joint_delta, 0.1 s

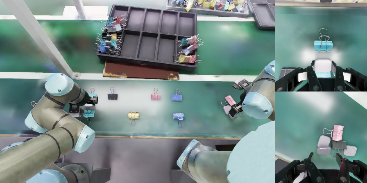R joints 50 -96 138 -132 -99 111, 321 -453 65, -10 -12 -99, 50 -86 5, 65. L joints 60 -98 149 -150 -85 -29, 359 276 37, 17 0 -99, -1 100 0, 48. Camera 81 18 777, 43 1 -90, 2 -100 0

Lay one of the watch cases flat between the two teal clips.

R446490525478555441492 L501510504486500501461
